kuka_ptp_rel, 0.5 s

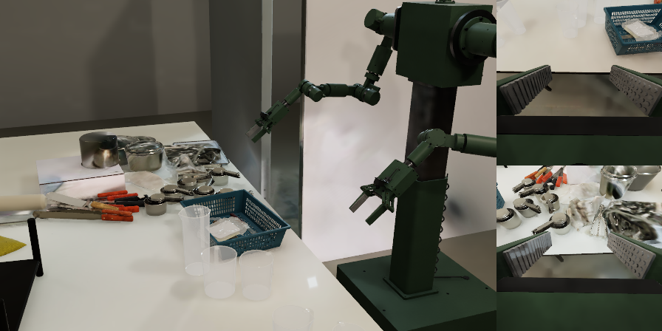R joints 112 -88 74 77 -9 -51 -157, 675 -437 167, 75 -3 -66, -4 -100 -1, 85. L joints -79 -82 111 -110 18 54 -29, 607 428 160, 74 2 -67, 2 -100 0, 85. Torso joints 368. Base. Camera 1387 1708 862, -29 -89 -34, -95 31 0

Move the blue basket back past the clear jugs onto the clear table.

L: PTP_REL {A1 -2.61, A2 15.53, A3 11.64, A4 -15.69, A5 -1.61, A6 15.66, A7 -13.59}
SET_base({forward 0.0, left -0.1, turn_left 0.07})
